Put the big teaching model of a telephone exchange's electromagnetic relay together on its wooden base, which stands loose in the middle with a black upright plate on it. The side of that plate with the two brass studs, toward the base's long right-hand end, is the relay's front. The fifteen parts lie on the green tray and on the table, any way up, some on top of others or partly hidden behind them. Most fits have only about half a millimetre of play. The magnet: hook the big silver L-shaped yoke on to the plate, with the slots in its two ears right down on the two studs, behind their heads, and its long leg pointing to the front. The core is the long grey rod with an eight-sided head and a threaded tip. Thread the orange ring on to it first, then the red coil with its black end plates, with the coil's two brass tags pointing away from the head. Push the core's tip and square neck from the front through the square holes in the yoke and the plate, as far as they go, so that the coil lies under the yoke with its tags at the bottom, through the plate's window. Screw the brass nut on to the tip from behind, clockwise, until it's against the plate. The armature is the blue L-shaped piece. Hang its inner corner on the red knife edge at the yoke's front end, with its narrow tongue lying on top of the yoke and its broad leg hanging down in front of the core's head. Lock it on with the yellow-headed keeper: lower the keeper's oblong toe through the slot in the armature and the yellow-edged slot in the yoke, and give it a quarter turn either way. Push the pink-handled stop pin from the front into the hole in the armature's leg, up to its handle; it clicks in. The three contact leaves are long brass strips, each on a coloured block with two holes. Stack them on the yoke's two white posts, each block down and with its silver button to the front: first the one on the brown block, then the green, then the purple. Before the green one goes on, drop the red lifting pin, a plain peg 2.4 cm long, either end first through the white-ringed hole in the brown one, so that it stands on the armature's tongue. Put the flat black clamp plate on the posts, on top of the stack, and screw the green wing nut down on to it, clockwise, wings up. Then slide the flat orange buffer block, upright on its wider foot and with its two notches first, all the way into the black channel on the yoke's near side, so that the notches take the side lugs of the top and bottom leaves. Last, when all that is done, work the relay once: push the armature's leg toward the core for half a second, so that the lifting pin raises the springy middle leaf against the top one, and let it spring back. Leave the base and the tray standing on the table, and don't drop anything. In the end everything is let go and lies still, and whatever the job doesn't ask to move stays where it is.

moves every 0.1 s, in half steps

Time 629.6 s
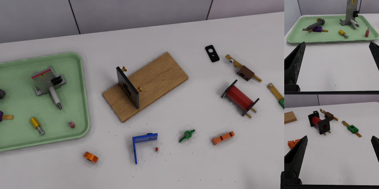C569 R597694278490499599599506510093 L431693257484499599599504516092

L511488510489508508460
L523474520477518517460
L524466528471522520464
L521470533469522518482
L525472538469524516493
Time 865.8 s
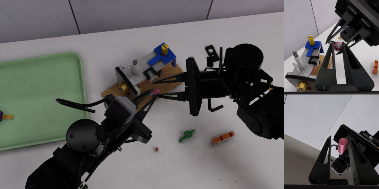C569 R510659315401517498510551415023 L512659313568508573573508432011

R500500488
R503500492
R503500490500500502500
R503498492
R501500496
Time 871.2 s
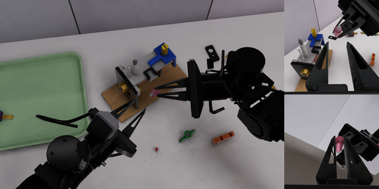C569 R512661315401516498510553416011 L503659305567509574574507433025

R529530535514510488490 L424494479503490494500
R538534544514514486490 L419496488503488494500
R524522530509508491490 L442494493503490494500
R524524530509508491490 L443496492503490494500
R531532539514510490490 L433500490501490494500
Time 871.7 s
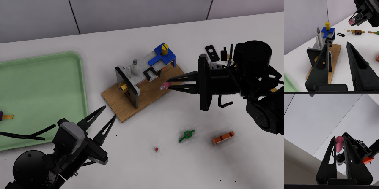C569 R519667322403524508510562422011 L488660302561506579579505438025

R538538546514512488490 L419502490501488494500
R526528530507508491490 L440494493503490496500
R524530530507508491490 L440496493503488496500
R531534537514510488490 L433500490503488494500
R538540544514514486490 L419504490503486494500
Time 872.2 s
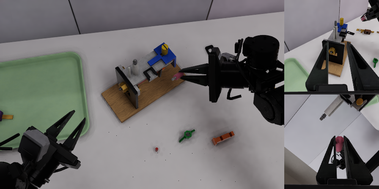C569 R527674331407532519510571430011 L472660301555503583583502445025

R526530530507510491490 L442498493503490496500
R524530530507508491490 L440498493503488496500
R531536537512510488490 L433502490501488496500
R538542544514512486490 L418504492501484494500
R526532530507508491490 L440500495503488496500
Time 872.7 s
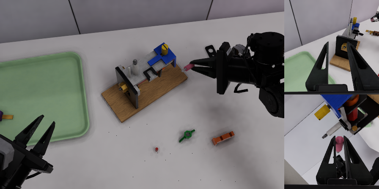C569 R534681340412537530511577437011 L457661299548501588588499452025

R525536534507508491490 L470500498502492500500
R530542545514510486490 L492500499
R535548550514514486490
R523552552512512488490
R512556554512510488490
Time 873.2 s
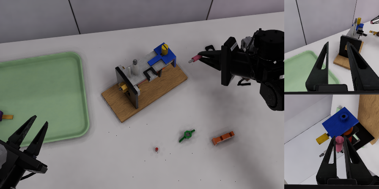C569 R540689351419541543514584447011 L455660299546500589589499454025

R506556553512510490490
R503540535505506493490
R487532522
R475524521
R471518520
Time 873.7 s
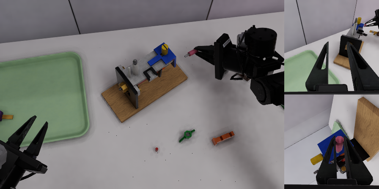C569 R539696358423542548516585450011 L454661299546500589589499454025

R474520514
R480518513
R484514510
R486512510
R487510508
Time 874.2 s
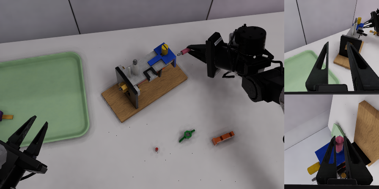C569 R535699361423542548516585450011 L454661299546500589589499454025

R485510508
R485510508
R491508507
R495506503
hold
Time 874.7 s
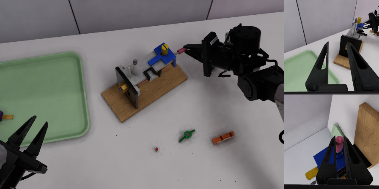C569 R533700362423543547516585450011 L454661299546500589589499454025

hold
hold
R494498497
R491498495
R489500492
R491502493
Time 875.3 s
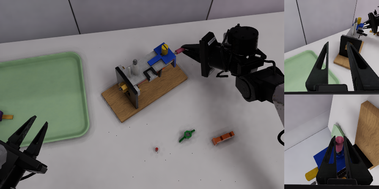C569 R531700362423542548516585450011 L454661299546500589589499454025

R493502493
R491502491
R493504493
R493502495
R495498495
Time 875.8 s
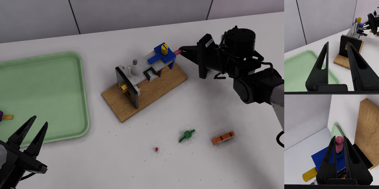C569 R530701361423543548516585450011 L454661299546500589589499454025

R495496493
R495496491
R496496489
R494500489
R491504491
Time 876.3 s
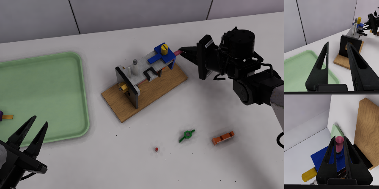C569 R529701360424543549516585450011 L454661299546500589589499454025

R491498493
R493494495
R491494493
R489496490
R487496490
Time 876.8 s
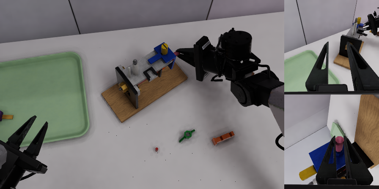C569 R527701359423543548516585450011 L454661299546500589589499454025

R491496493
R495496495
R497496495
R497496495
R497496495
R497496495
R497496495
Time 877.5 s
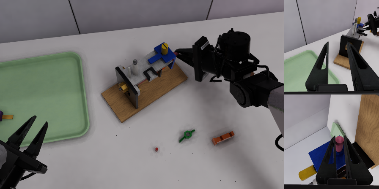C569 R527700358424543548516585450011 L454661299546500589589499454025

R499498496
R499498496
R498498498
R498498498
R496498497
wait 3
R502496500505498495490
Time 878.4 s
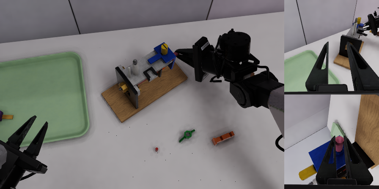C569 R527700358424543548516585450011 L454661299546500589589499454025

R505496505510498489490
R507494507512500486490
R511494510513502484490
R509494507508502489490
R505496505
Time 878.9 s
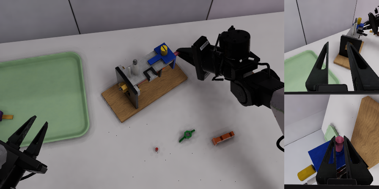C569 R528700358427547550525586456011 L454661299546500589589499454025

R503498507
R503498507
R503500505
R503500505
R503500505
R503500505
R503500505
R504500503
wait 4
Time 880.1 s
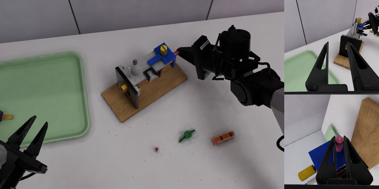C569 R528699359428547551525586456011 L454661299546500589589499454025

R500502500500500500520
R500500500500500500520
R500502500498500500515
hold
hold
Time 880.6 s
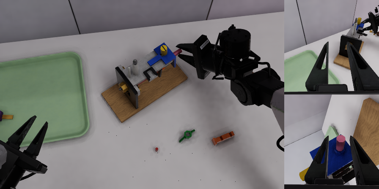C569 R528699359428547551525587457030 L454661299546500589589499454025

hold
hold
R518492488
R536482477
R549472471
R547464469
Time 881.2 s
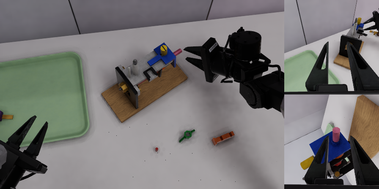C569 R534697355428547550525586456030 L454661299546500589589499454025

R548480477500504486540
R551498485500508470540
R552508490497508463530
R550508489497506463512
R552508491497508463500
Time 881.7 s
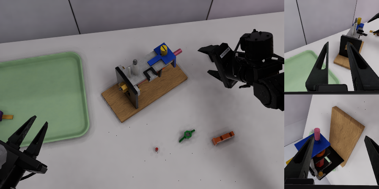C569 R546699351446567551546574452073 L454661299546500589589499454025

R552512491498508461500
R550512491498506461500
R546514489497506463500
R546516489495506463500
R546518489495506463500
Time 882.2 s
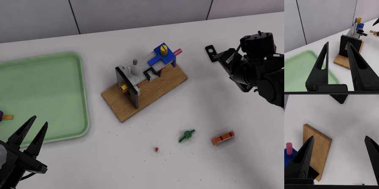C569 R560704349476582551566553446074 L454661299546500589589499454025

R546518491496506461500
R546520489496504461500
R542518490495504465500
R538518491494504471500
R529516494498504475500
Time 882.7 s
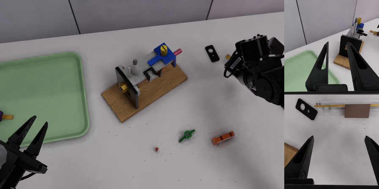C569 R571707346504587550576530442074 L454661299546500589589499454025

R514510498498502486500
R511510496498500490500
R517512494496502487500
R517510494498502488500
R515510496498500488500
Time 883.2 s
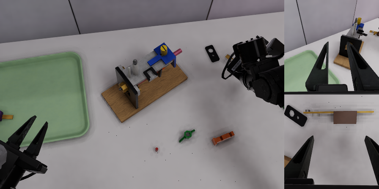C569 R575709346513586549577522441074 L454661299546500589589499454025

R513510496498500488500
R513512494498502488500
R513512494496502489500
R507510495497500493500
R502506498
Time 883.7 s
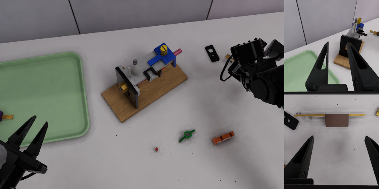C569 R577710345520586547578516440074 L454661299546500589589499454025

hold
hold
hold
hold
hold
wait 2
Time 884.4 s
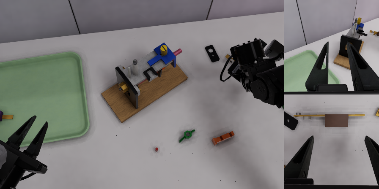C569 R577710345520586547578515440074 L454661299546500589589499454025

R504520513502500498488
R508534525505500497488
R511540524503502496493
R510536518
R506530513
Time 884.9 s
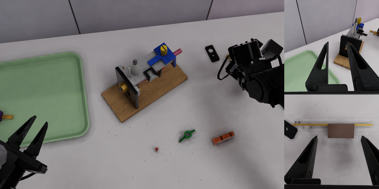C569 R578716350521584550579516440063 L454661299546500589589499454025

R506524511
R507520509
R505518509
R505516509
R505516507
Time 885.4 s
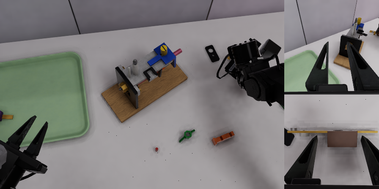C569 R579720352522584550579515440063 L454661299546500589589499454025

R505516507
R505512505
R504508503
R502504500
R500502500500500502460
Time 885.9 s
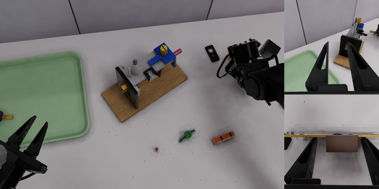C569 R579722353522584550579515440056 L454661299546500589589499454025

R500500500500500502460
R502500500500500502460
R502500500500500502462
R502500500500500500461
R500500500500500500461
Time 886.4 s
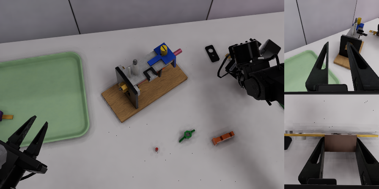C569 R579722353522584550579516440040 L454661299546500589589499454025

hold
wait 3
R498470500 L512504498507510509523
R496440499500498500490 L523508495513518518523
R493440505 L518510499508514515512
R479444505504482501490 L520510499510514518500
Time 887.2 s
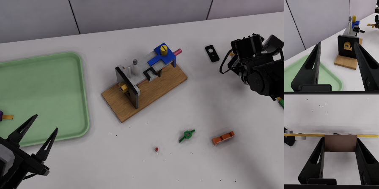C569 R579716352521585548580513442040 L458661298554499584584513447047

R465458493496468497490 L529506496517520523500
R457470490494462499490 L533506495519524523500
R459482492496462499490 L533510497517522523500
R463490490496462497490 L533510497517522525500
R459492488494462497490 L533510495517524525500
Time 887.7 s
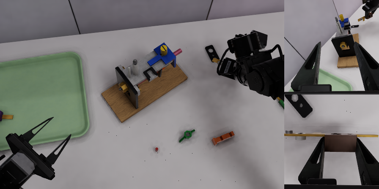C569 R570712349507588547595508471040 L465663296569499572566541437047

R459490488496462497490 L533508495517524525500
R459492490496462497490 L533508495517522525500
R460492486496462499490 L535506495517522525500
R460492486498460500490 L535504495517524523500
R462490486498460500490 L535504495517524523500
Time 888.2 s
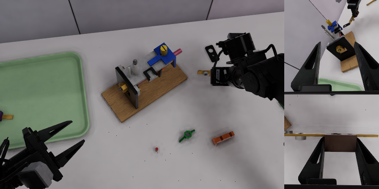C569 R561711345493590543600505506040 L472665294581505558541565436047

R462490484498462500490 L533506495517524525500
R460490484500462500490 L535506493517524525500
R460490482500460500490 L535504493517524525500
R462490482502460502490 L535504493515524524500
R462488482502462502490 L535504495515522524500
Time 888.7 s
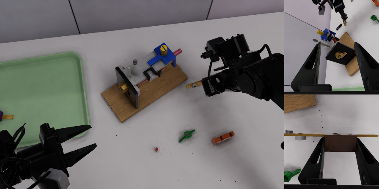C569 R552710340479591536591505540040 L480666292589517543511581443047

R463488478502462502490 L535504495517524525500
R461488478502460502490 L535504493517524525500
R465488479504462503490 L535506495517522525500
R463486478503462505490 L535506493517524525500
R463486476503460505490 L537506493517524525500
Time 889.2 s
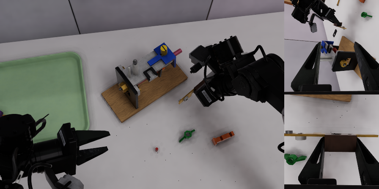C569 R544708334465590527571506570040 L487668290590532529482589459047

R465484477505460505490 L537506493517524525500
R465486477505462505490 L538508491515524524500
R465486475505462505490 L537508493514524526500
R465484475507462507490 L537508493516524527500
R468484473507462509490 L537506493517524525500
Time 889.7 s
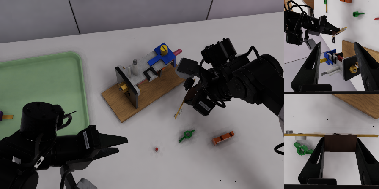C569 R536705327453587517542505591040 L495669289586548518455587481047

R470484473507462509490 L538508491517524525500
R470482473507462507490 L538508491517524525500
R468480471509462509490 L540508492516524527500
R468482471508462511490 L540508492518524527500
R470482469508464511490 L527506494510516516500
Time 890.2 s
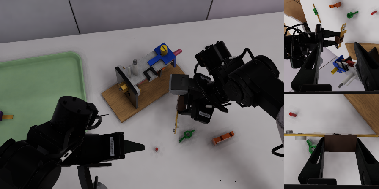C569 R529701320443582504509501600040 L502670287576564512435576504047

R470480471508464511490 L515506496499506504500
R472478470510464512490 L504504499
R472480470510464514490 L504500499
R472480468510464514490
R474478468510464514490
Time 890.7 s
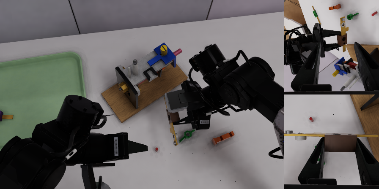C569 R523697312435575490476492597040 L503671287576565511435576505047

R474476468512464516490
R476476468512466516490
R477476466512466516490
R477476466512466518490
R479476467511466520490
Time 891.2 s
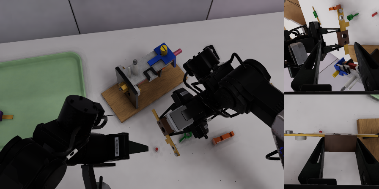C569 R518692304430567476450477583040 L503671287576565511435576505047

R479476467511468520490
R481474467511468520490
R481474465511468520490
R481474467511470522490
R481474465513470522490
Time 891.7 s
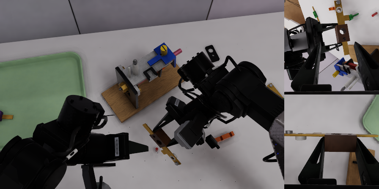C569 R514687295427557462435459563040 L503671287576565511435576505047

R485474467511472520490
R488476472510476518490
R489482480508482515490
R492490489505490509490
R494490489503492508490
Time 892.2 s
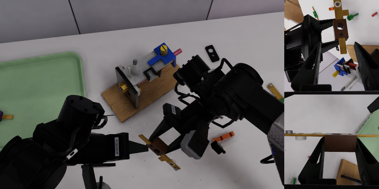C569 R512683290427551454431447549040 L503671287576565511435576505047

R494488487505490509490
R494488485505488509490
R494486485504488511490
R492488487504490511490
R494490489503492508490
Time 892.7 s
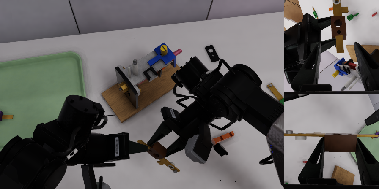C569 R511680287428547450432440541040 L503671287576565511435576505047

R495494491501494504490
R496496497
R496496497
R498496498
R498496498
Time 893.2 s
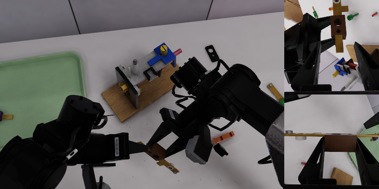C569 R511680287428547449432439540040 L503671287576565511435576505047

hold
hold
hold
hold
L514516500496496501493
L524528500492492503493
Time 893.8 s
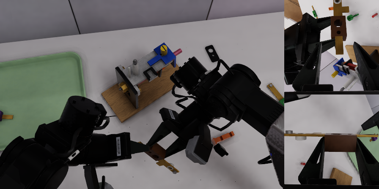C569 R510680287428547448432439540040 L504672287575565511434575502043

L525530498492494503500
L522526499493498503500
L520520501
L516520502
L512516502
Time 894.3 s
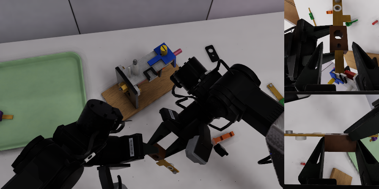C569 R510680287428547448432439540040 L509677287574566510433575498041

L510514501
L510512501
L510514501
L512514502
L508510501
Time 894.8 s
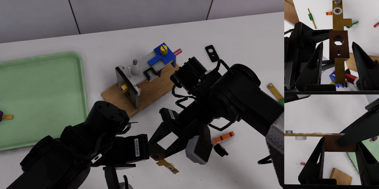C569 R510680287428547448432439540040 L512679287574566510433575498041

L504506501
L500504502
L500502502500498500460
L500502502500498500460
L500502500500500500475
